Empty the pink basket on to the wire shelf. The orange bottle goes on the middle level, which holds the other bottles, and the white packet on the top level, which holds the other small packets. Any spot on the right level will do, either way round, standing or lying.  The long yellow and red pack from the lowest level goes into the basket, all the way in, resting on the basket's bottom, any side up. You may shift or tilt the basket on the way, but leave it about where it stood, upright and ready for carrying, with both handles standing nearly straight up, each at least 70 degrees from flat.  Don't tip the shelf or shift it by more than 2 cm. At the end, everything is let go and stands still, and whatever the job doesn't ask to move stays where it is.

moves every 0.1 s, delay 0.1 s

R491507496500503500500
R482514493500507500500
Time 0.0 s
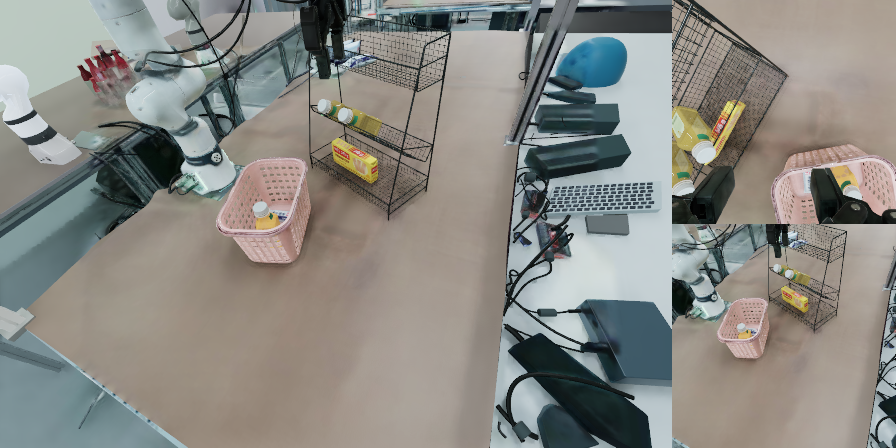C548 R488555403503600503466504406062e379496454

R472522489500511500500
R463526486499514500500
R458527486499515500500
R464520490498512499500
R463521491498512499500
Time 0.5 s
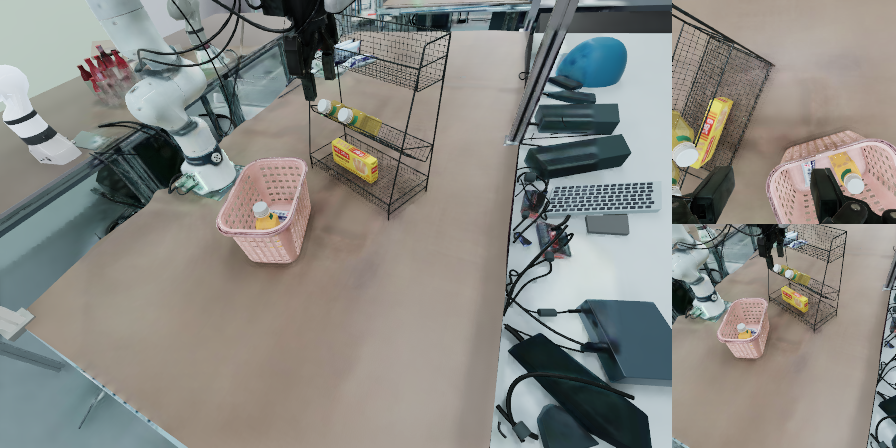C548 R478565398501600504453504412062e374495455

R462522490498513499500
R459525488498515499500
R465521490498512499500
R464521490498512499500
R463522490497513499500
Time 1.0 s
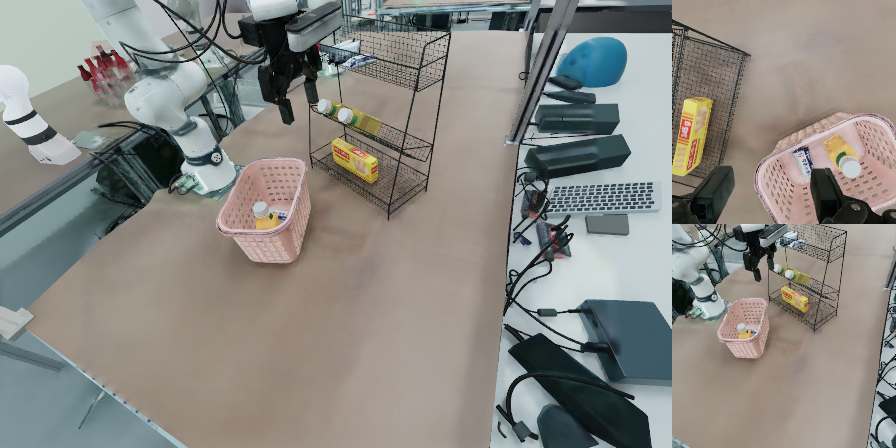C548 R468573395501600504441504419062e367494458

R460525488497515500500
R467520490497512499500
R466521490498512499500
R465522489498513499500
R460524487497514500500
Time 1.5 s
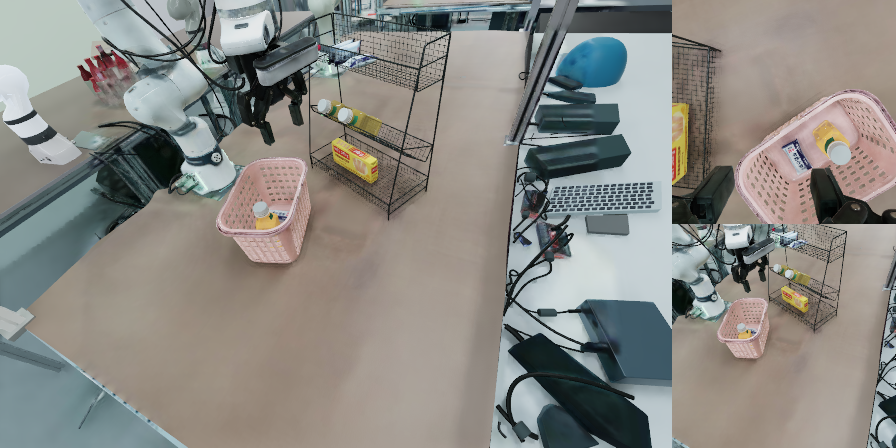C548 R456582390501600503429503430062e361494460

R467519489497512500500
R466520490497512499500
R466521489497513499500
R461524488497514499500
R468519490498512499500
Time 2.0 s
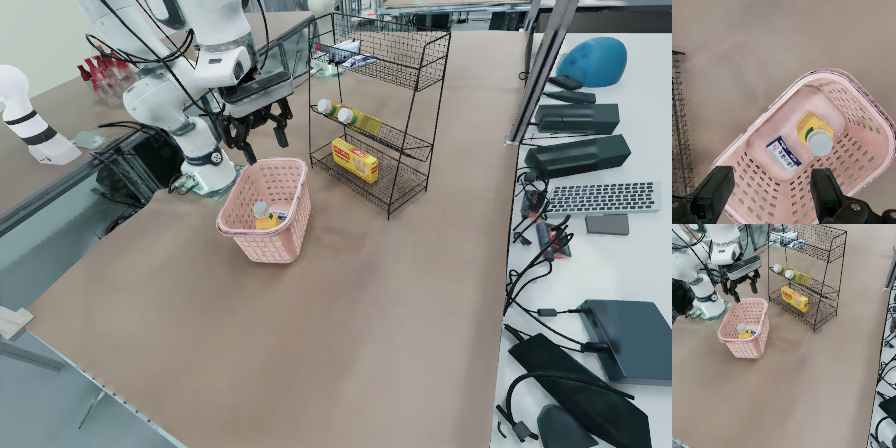C548 R445591386500600502420501440062e357494462

R469521491498511499500
R470524490498512500500
R470526490497511500500
R476528492497509500500
R483527495497506499500
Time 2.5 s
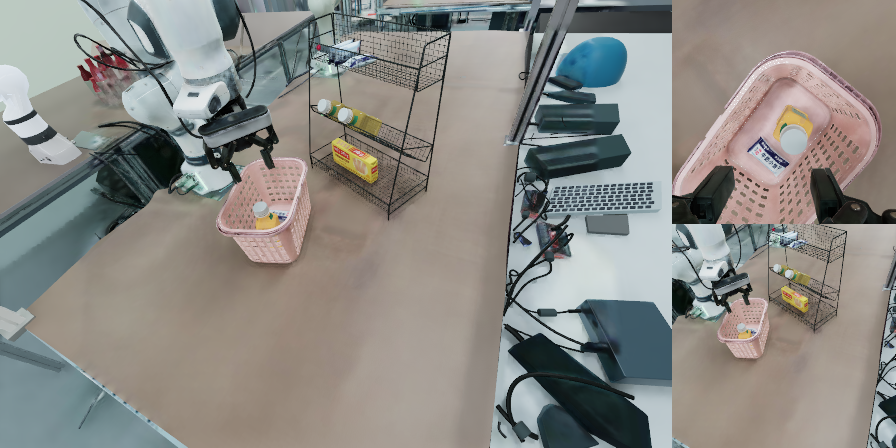C548 R434602382499600502412500452062e355494463

R489523497498504499500
R492520498498503499500
R494516496498503500500
R495514495498502500500
R495512495
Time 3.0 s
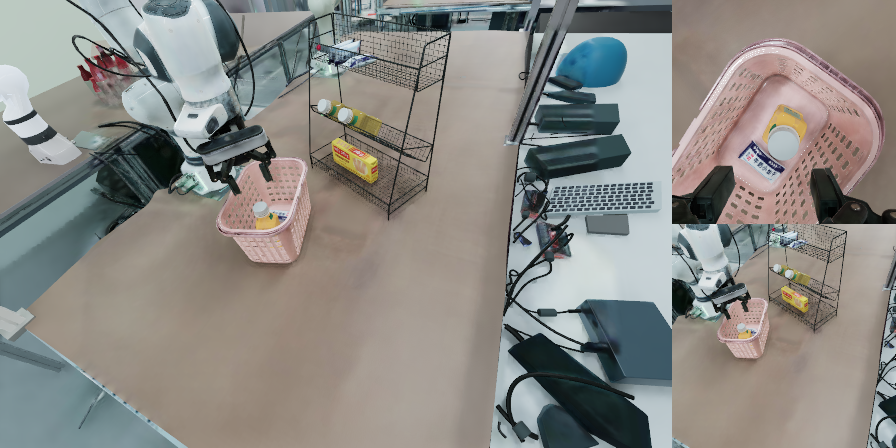C548 R432609383500600502411501455062e355494462

R495512494
R495511494
R495511494498502500500
R496509494
R496506494
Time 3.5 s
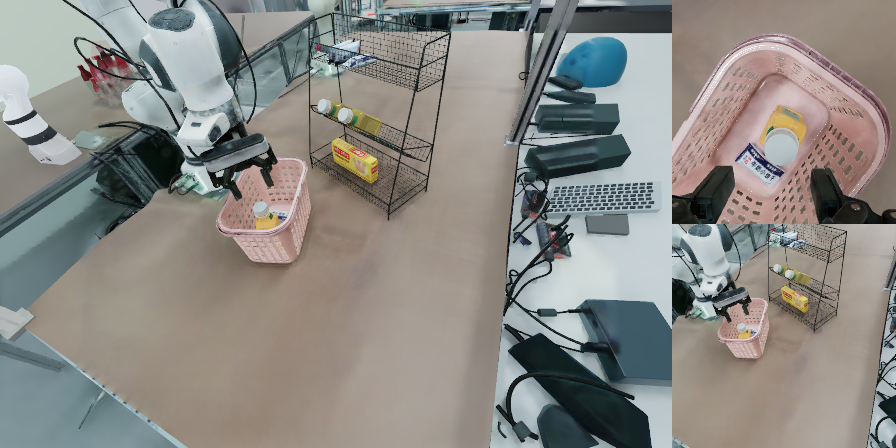C548 R431613383500600502410501455062e356494462

R497503494
R497501494
R497501494
R497501496
R497501497
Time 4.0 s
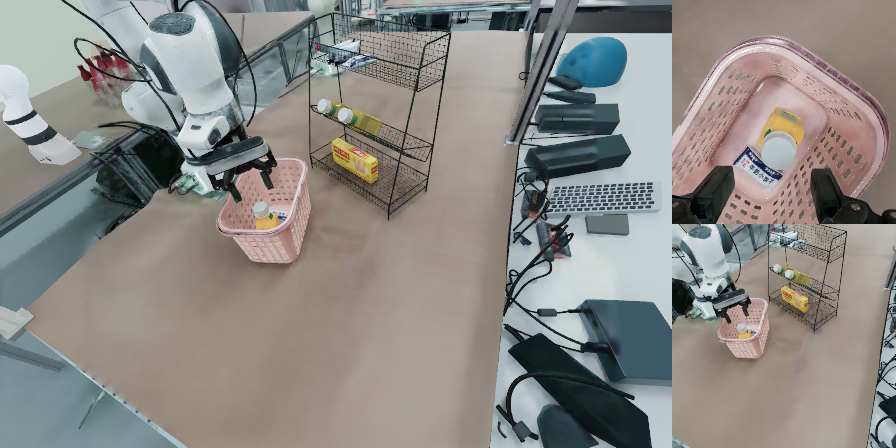C548 R431614381500600500410501456062e357494461

R499500499
hold
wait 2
R501503500500504500500
R501507500500507500500
R501515499500514500500
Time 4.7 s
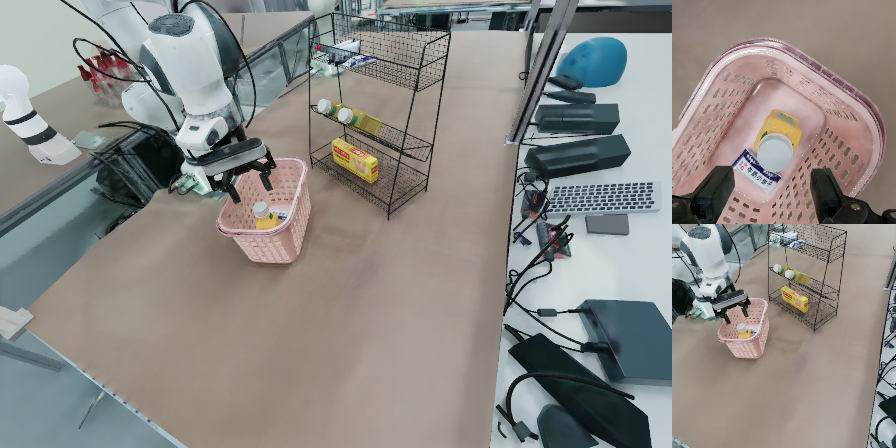C548 R430614381500600500409500458062e357494461

R502522499500519501500
R501518499501516501500
R502519499501516501500
R504517499501516500500
R504516500501515500500
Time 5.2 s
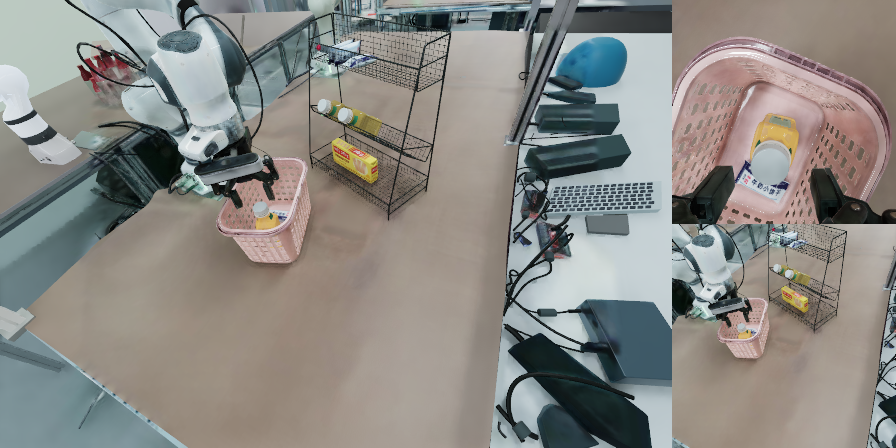C548 R430620380500600499403499477062e360494459

R504512501501511499500
R504510502501510499495
R505509502501510499495
R505509502501510499500
R505510502501510499500
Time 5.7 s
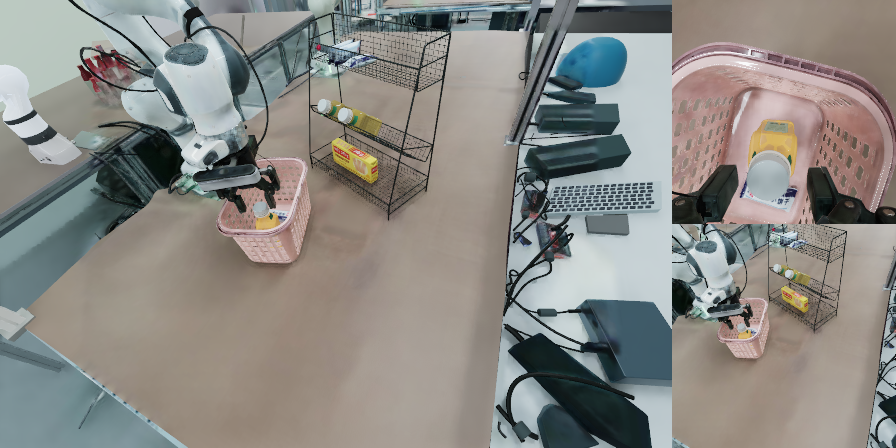C548 R430625379499600499400499493057e363494457

R505511502502511499500
R504509503502509499500
R504506503502506499493
R505504504502503499493
R505502504502502498494
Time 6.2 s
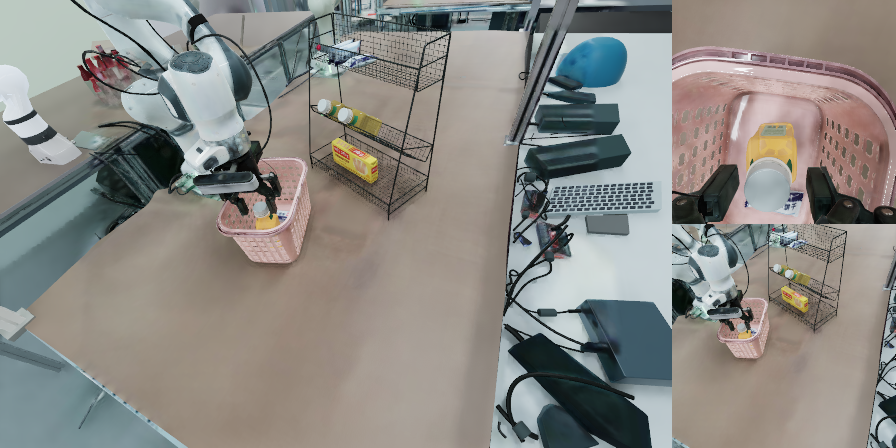C548 R430627379498600499400498501050e364494456

R505501504
R505501504
R504501503
R503501502
hold
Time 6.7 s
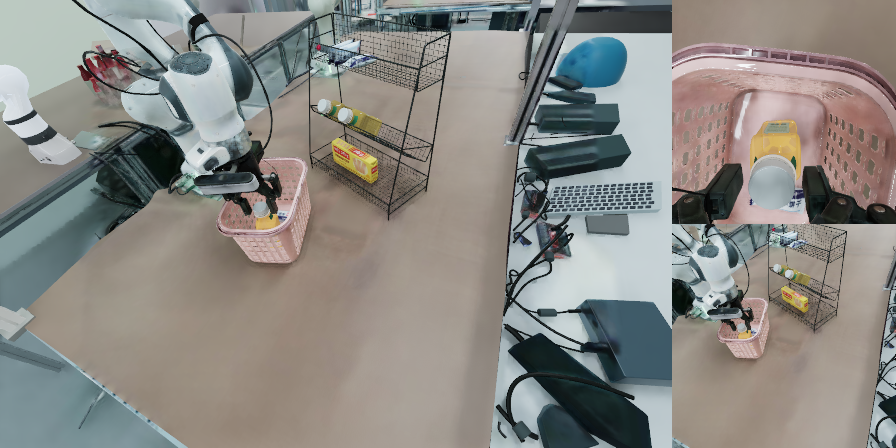C548 R431627380500600500400500503050e365494456

hold
hold
R500499499500499500460
R500499499500499500460
R500499499500499500460
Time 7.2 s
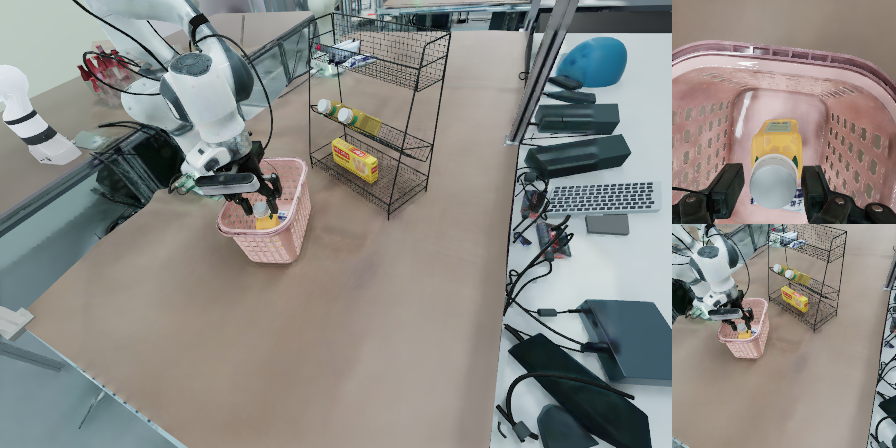C548 R431628380500600500400500503044e365494456

R500499499500499500460
R500499500500500500462
R500499500500500500463
R500499500500500500463
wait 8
R500489500
R500478500
R500455500
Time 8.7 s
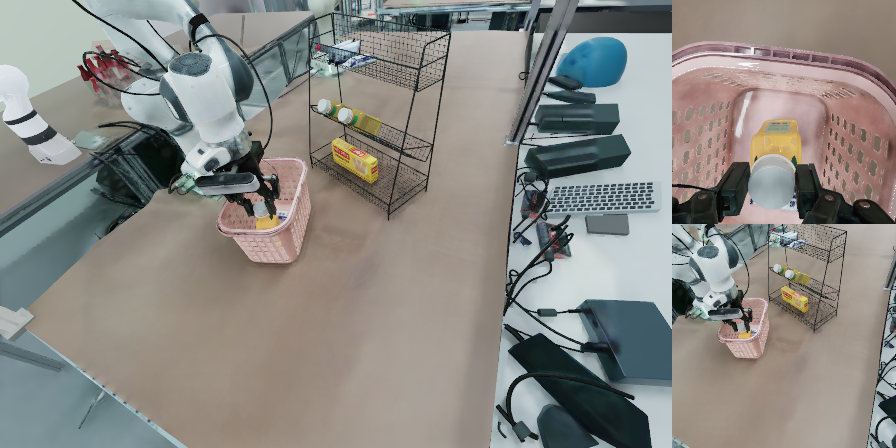C548 R431627380500600500400500502037e364494457

R499434501
R499418502
R498411503
R496411504
R495414504
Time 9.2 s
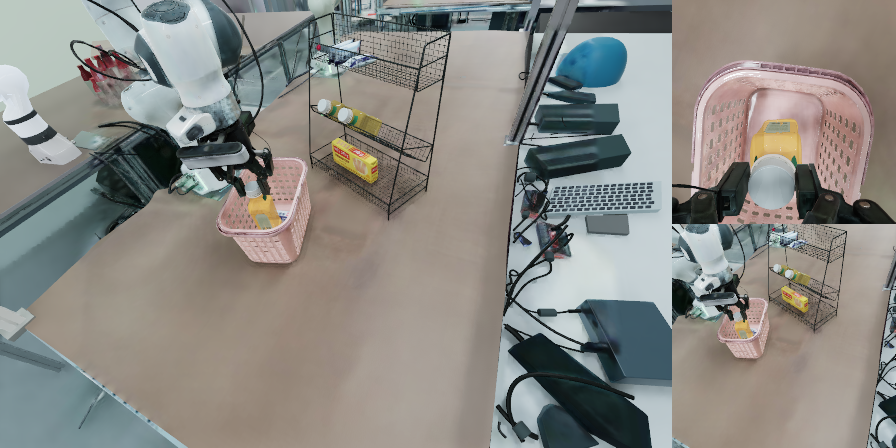C548 R433603379501600501400501501037e357494463

R500421505500499499490
R506427506501497496490
R514441508502495493490
R519452511504493491490
R523464514505491489490
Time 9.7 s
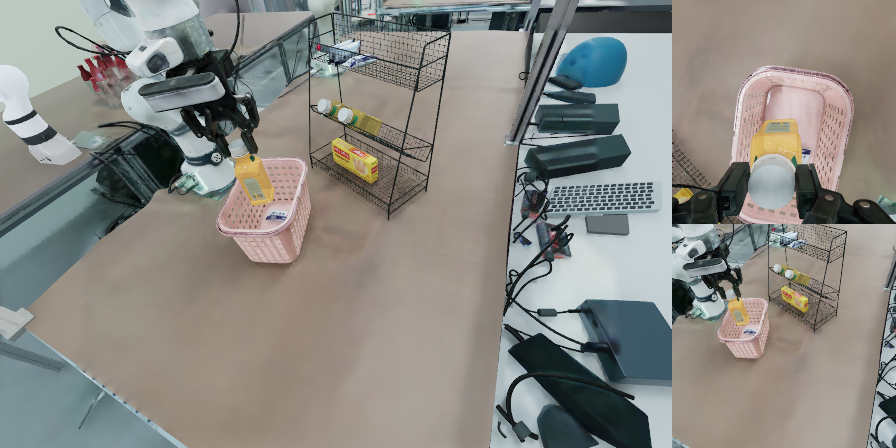C548 R435580381507600502400507498037e351495468

R525471515506490487490
R528475515506488485490
R530477516507487484490
R533479517507487482490
R536481517507487481490
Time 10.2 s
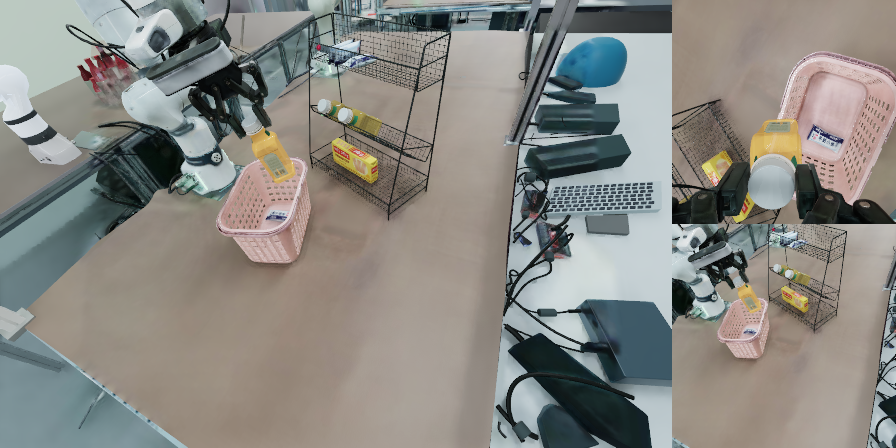C548 R447570387525596512405527483037e349495467

R538483517507487481490
R539484515506487481490
R543487515506487481490
R546489514506486480490
R549491514507486480490
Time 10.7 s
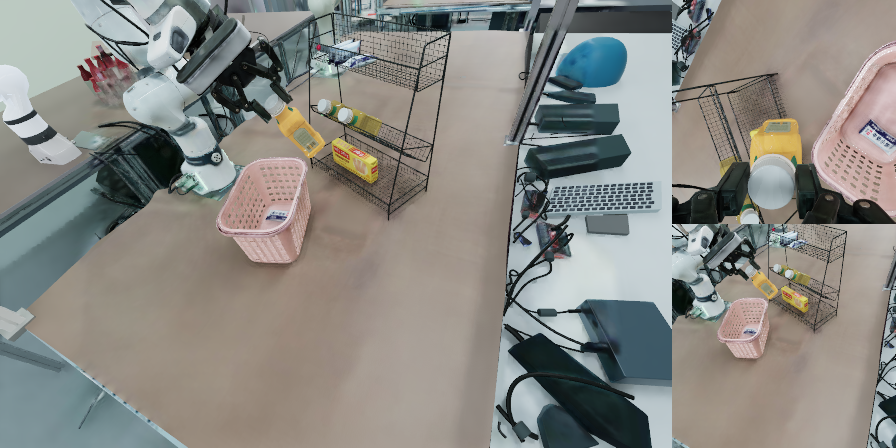C548 R460566395542587526418549471037e348495464

R550493514507487481490
R540494509505491485490
R541496509505491486490
R542496511505490485490
R536495508504492488490
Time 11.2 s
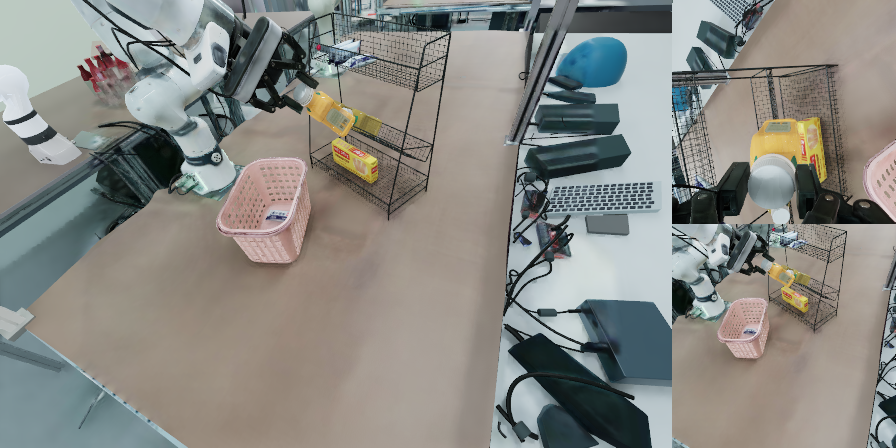C548 R475565401555573540437568463037e354494459

R537500510504493490490
R539504513504493490490
R530503511504495493490
R530510513503497495490
R530516514502498497490
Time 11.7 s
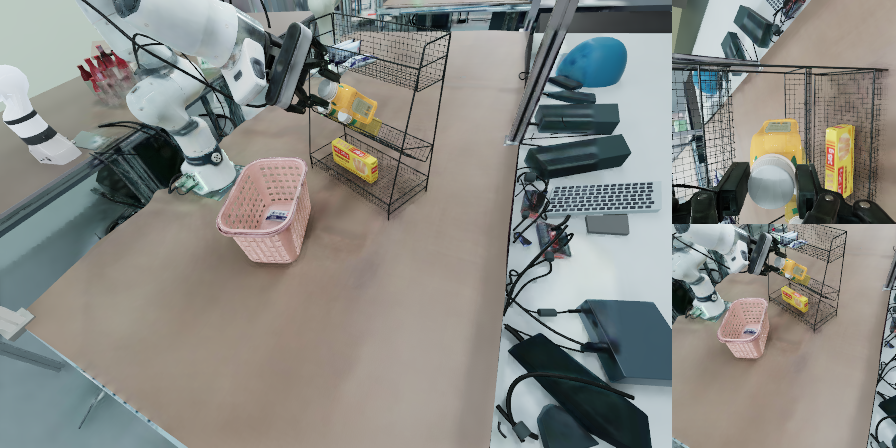C548 R488567407560564549451577460037e362494454

R532521517502500497490
R533527520
R525522516
R523524517
R524524518
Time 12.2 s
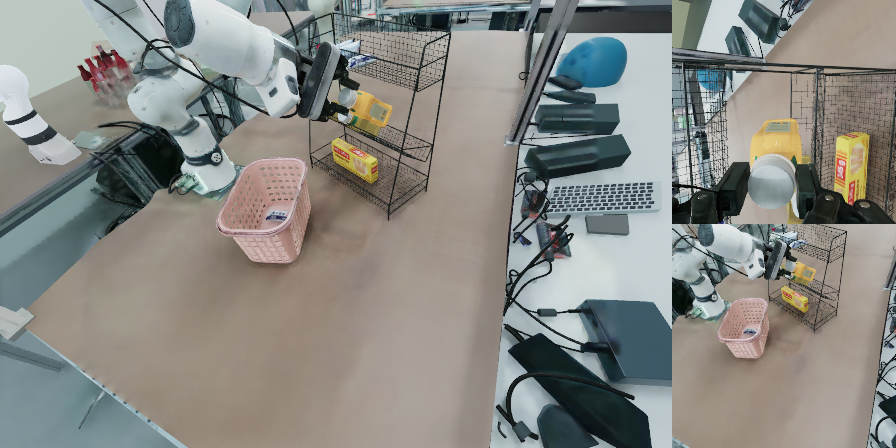C548 R497575413560562551453579460037e369495453

R518517514
R520522516
R521526518
R517520514
R515525513
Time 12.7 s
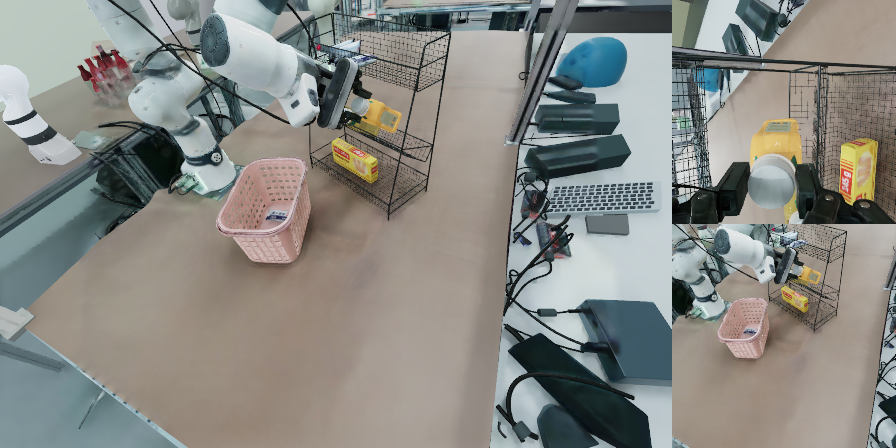C548 R505585419560561551453579460037e376496452

R513525510
R511525508
R508518506
R507515506
R507512505
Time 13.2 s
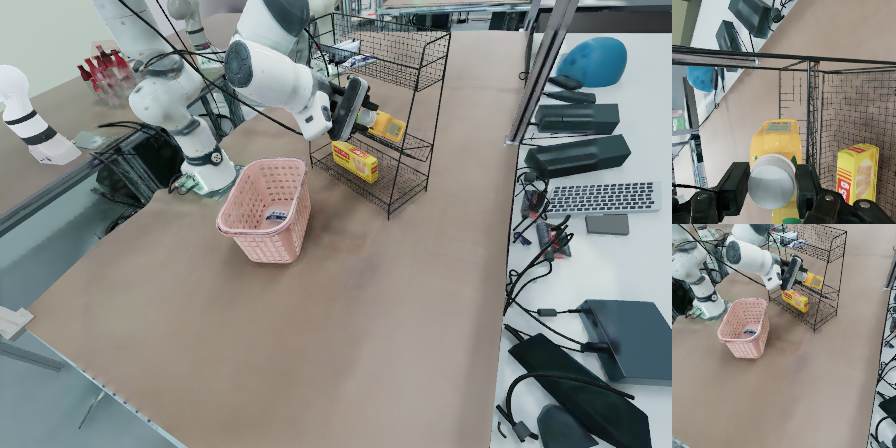C548 R508594422560562551453579460037e381497451

R506511505
R506510505
R505509505
R505508505
R505508505
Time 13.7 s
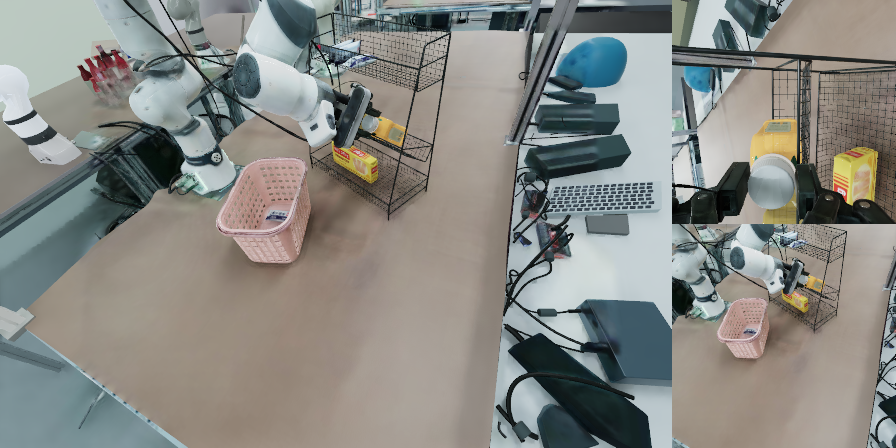C548 R509598423560562551453579460037e384498451

R505508505
R504506505
R503503504
R502500503
R502499503
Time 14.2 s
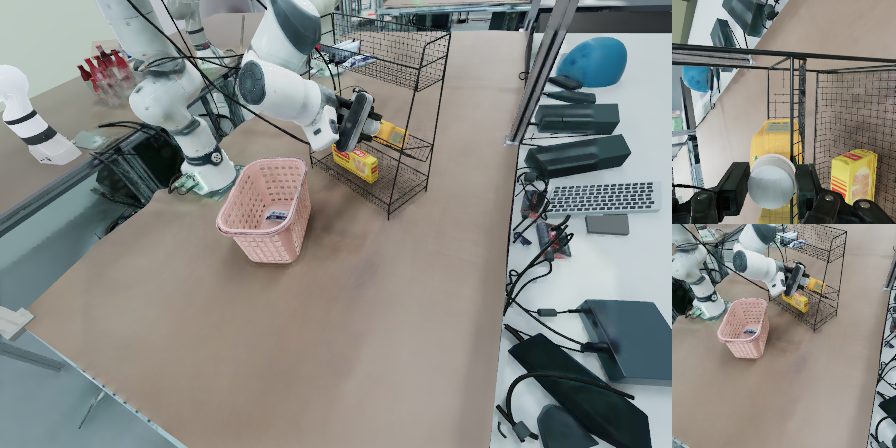C548 R510601423560561551453579460037e386498450

R502498503
R501498503
R500499503
R499499502
R499499502
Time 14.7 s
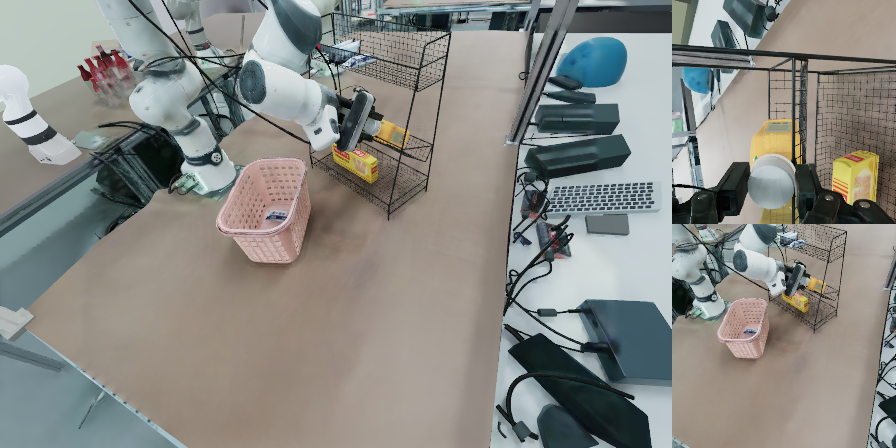C548 R511601424561561550453579460037e386498451

R499499502
R499499502
R499499502
R499499502
R499499502
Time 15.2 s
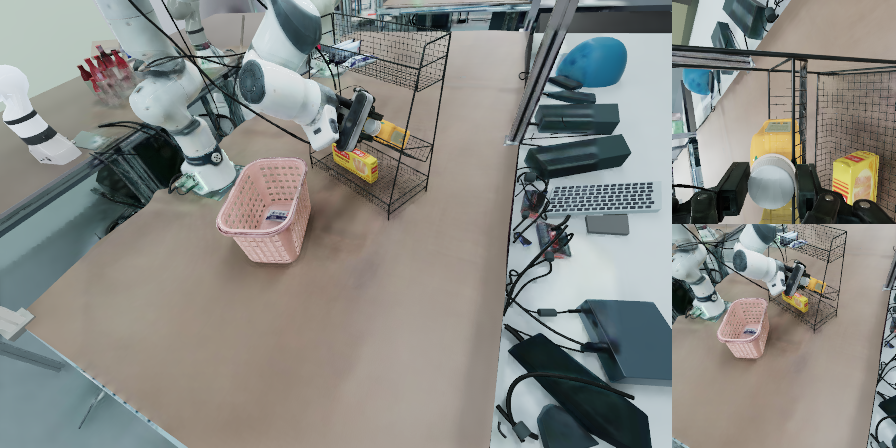C548 R511601424561561550453579461037e386498451

R499499502
R499499502
R499499502
R499499502500499501515
R499499502500499501515
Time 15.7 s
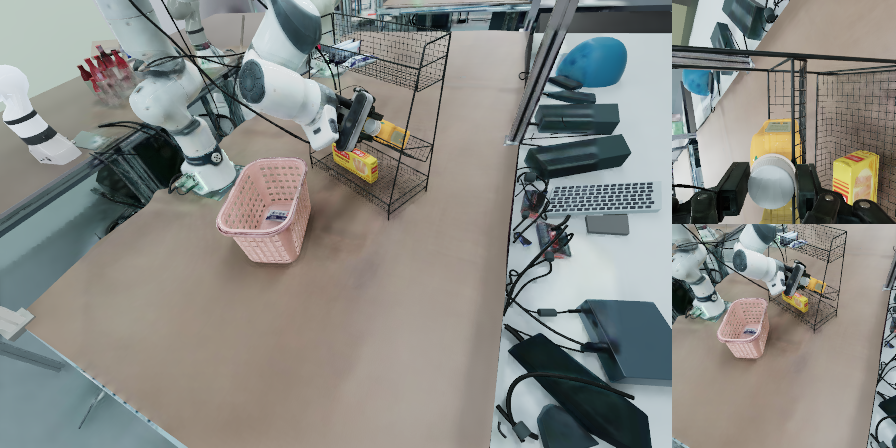C548 R511601424561561550452579461037e386498451

R499499502500499500515
R498499500500499500510
R497502496
R497504495
R497504495
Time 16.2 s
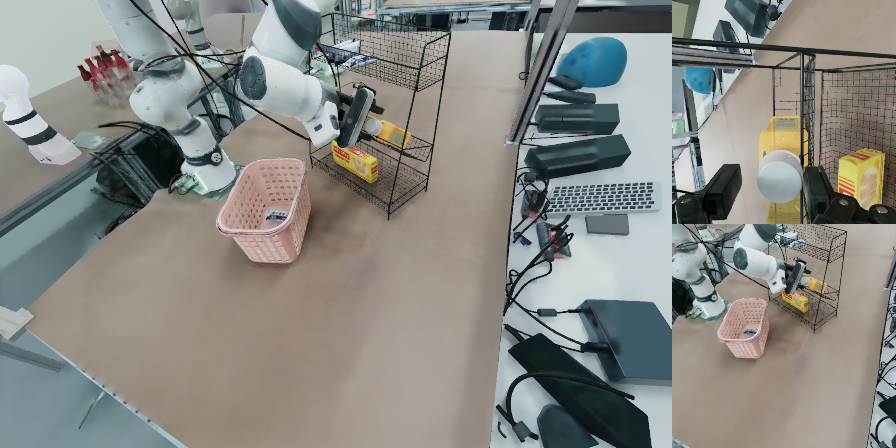C548 R511600425561561550453579461052e385498451

R497503496
R498503497
R499503498
R500503498
R500503499
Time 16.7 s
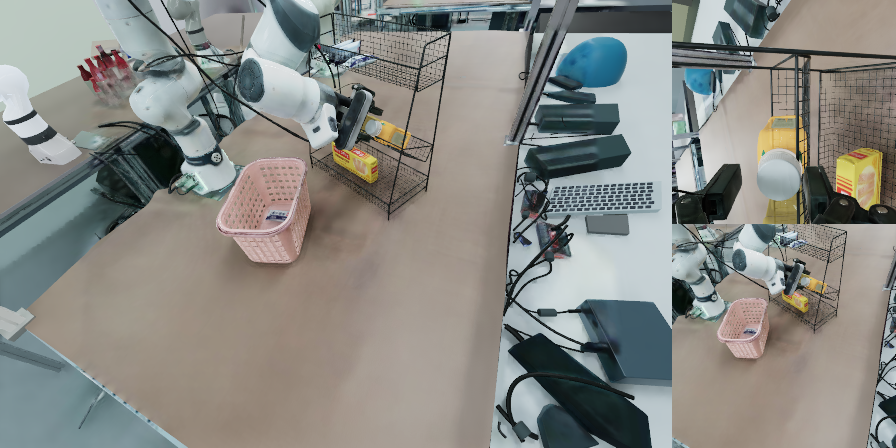C548 R510600424561561550453579462052e385498451

R500503499
R500503499
R501503499
R501502499
R501502499
R501502500
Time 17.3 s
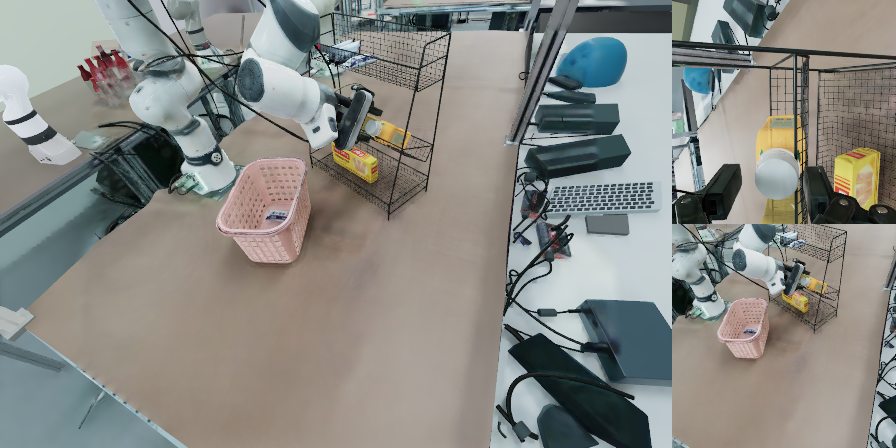C548 R510600424561561550453579461052e385498451

R502501500
hold
hold
R502499500
hold
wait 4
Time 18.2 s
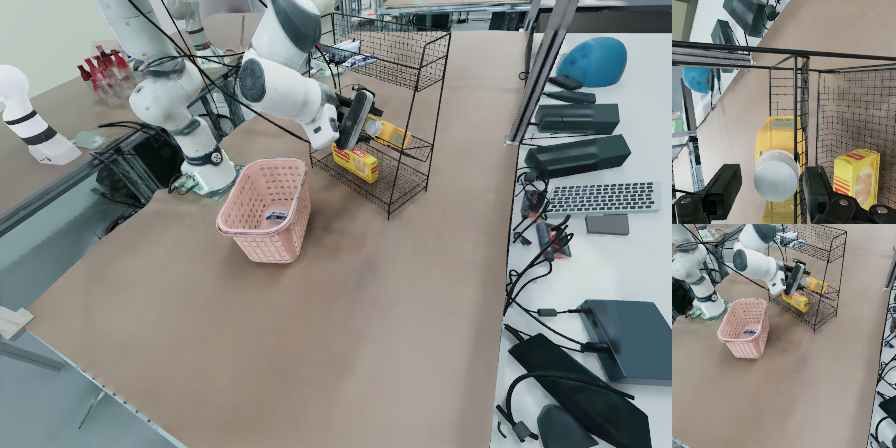C548 R510600424561561550453579461052e385498451

R495496495
R490491492
R479478482
R468466475
R460461474500500501500
R456460476499500501500
R457463481499499501500
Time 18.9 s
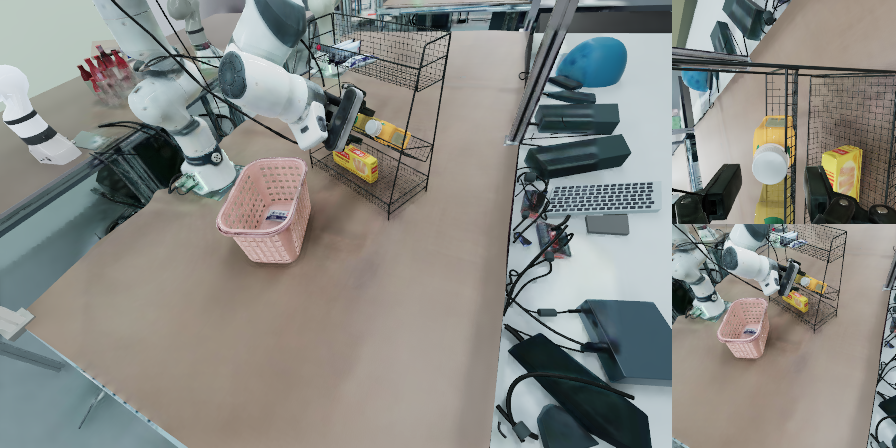C548 R501593414559563550453578458052e380497450

R454475488496496503505
R450486492494494505505
R462493499495495504500
R461500502494494504500
R457505504492491505500
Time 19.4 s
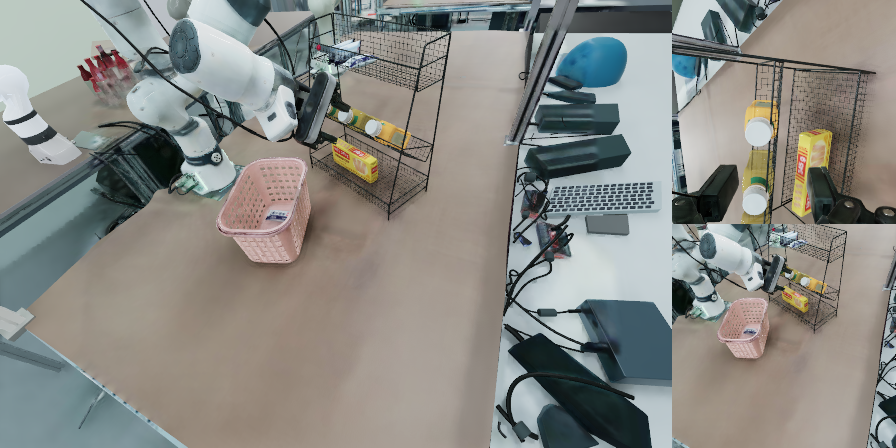C548 R487588408553570549453572448057e371495451

R460506504492491505500
R456506504490490505500
R453506503489489504500
R457505504490490503500
R455505505490489503500
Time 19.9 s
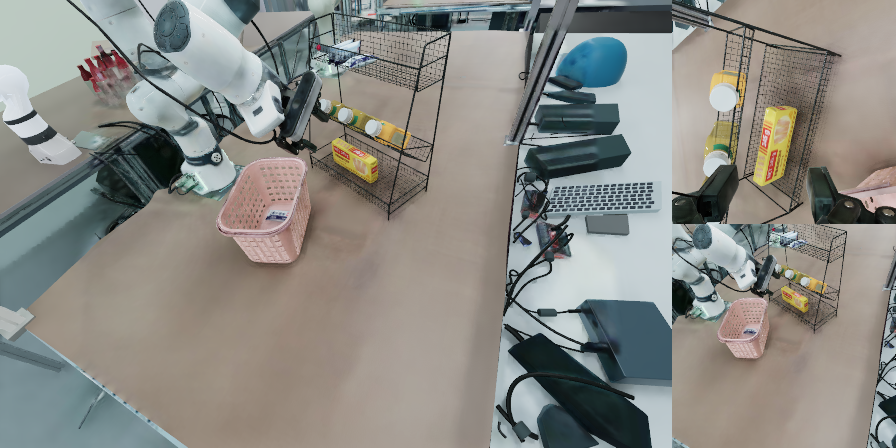C548 R473592406539581545455559433057e365495453

R453507505489487504500
R458506505490488503500
R457506505489488503500
R455507505488487503500
R459506506489488503500
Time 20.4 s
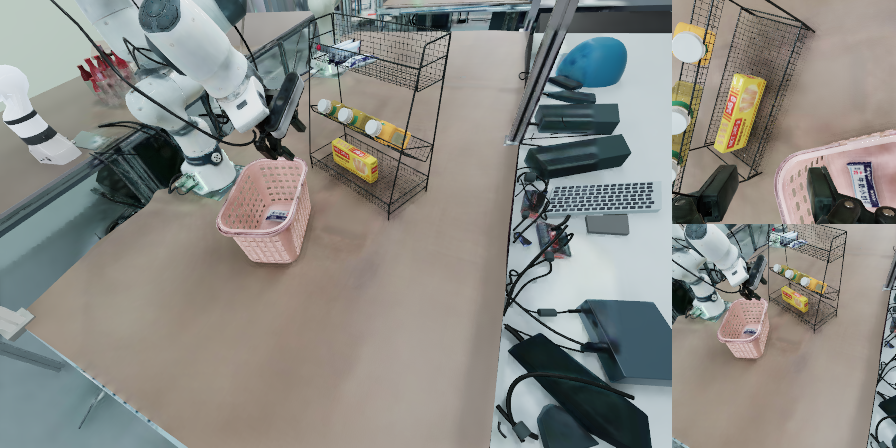C548 R457596404525589538462545419057e358494456

R458508506489488503500
R457510506488487503500
R464509506490489502500
R466515506490490501500
R467521504490490501500
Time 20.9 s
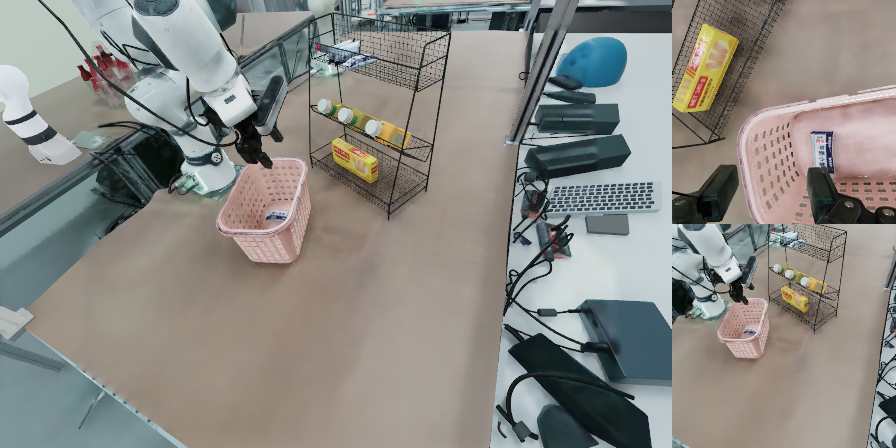C548 R444600404514594530470533410057e352495460

R473533504491491500500
R479541504492493499500
R486543505494494498500
R492530505496496498500
R497526503497497497500
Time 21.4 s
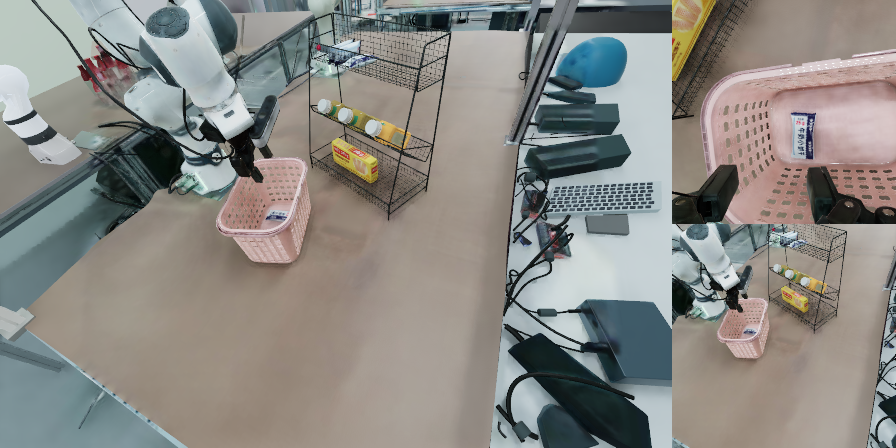C548 R435612404507597523477524406057e349495462

R501524501497498497500
R502524500498499497500
R502524500499499497500
R503521501499499497500
R504517501499500497500
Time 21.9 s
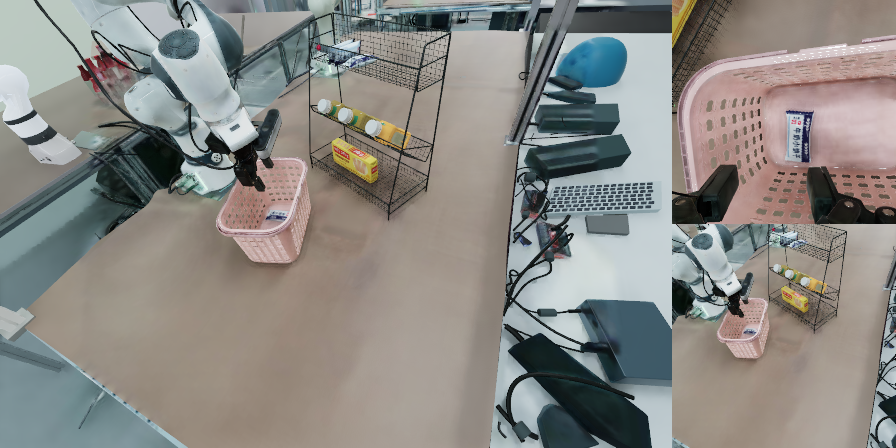C548 R433620404507598521479522405057e352495461

R504515501500500496500
R505513502500500496500
R505512502500500496500
R506512503500500496500
R506509504500500496500
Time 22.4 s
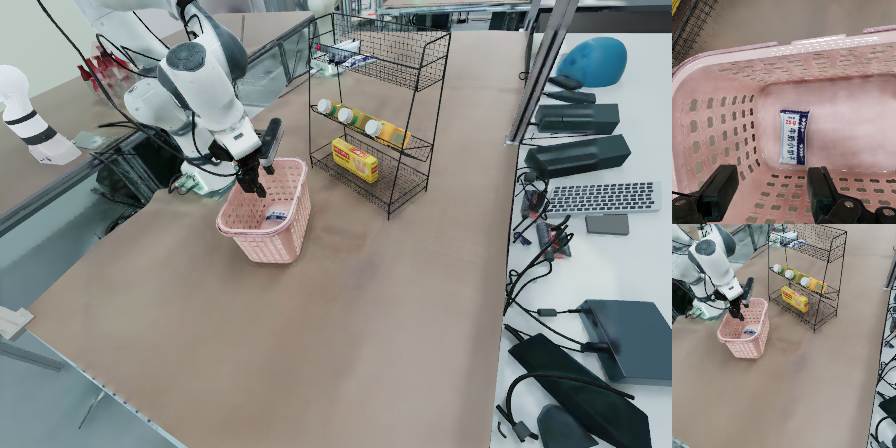C548 R433624403506598520479521404057e354494459

R507507504501501495500
R507504504501501495500
R507503504501501495500
R507502504500500495500
R507502504500500495500
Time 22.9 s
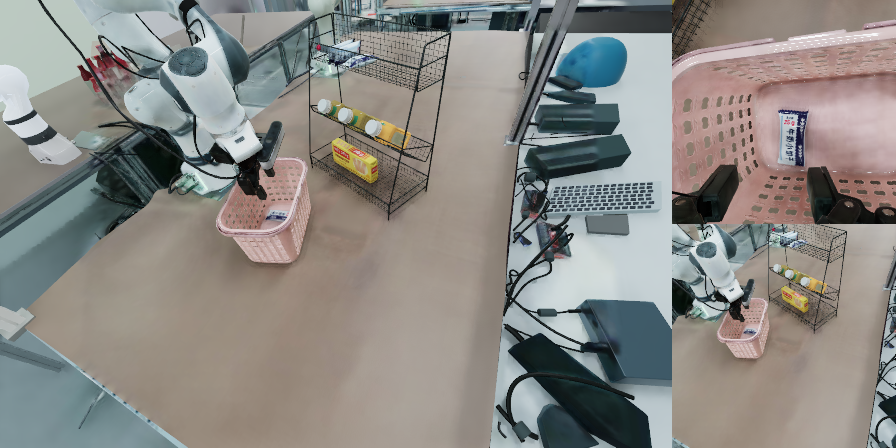C548 R433626403506598520479521405057e355494459

R506502505500500496500
R504500505
R502499504
R501498502
R500497501
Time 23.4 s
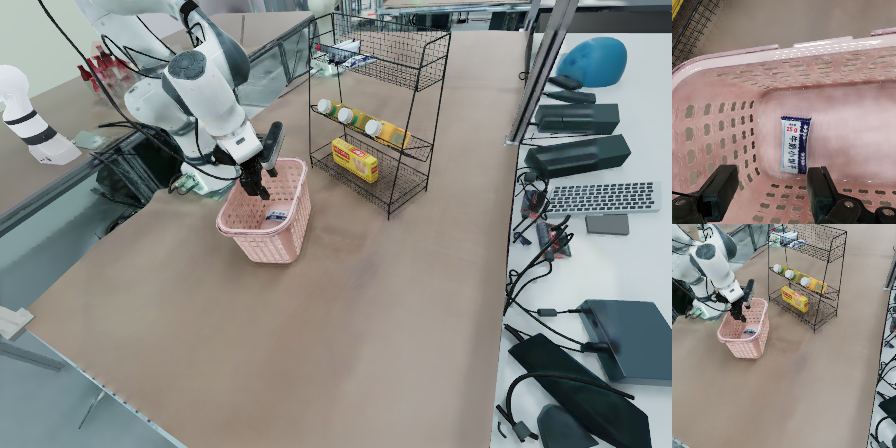C548 R434627404509597521480522405057e355494458

R500497501
R500497501
hold
hold
hold
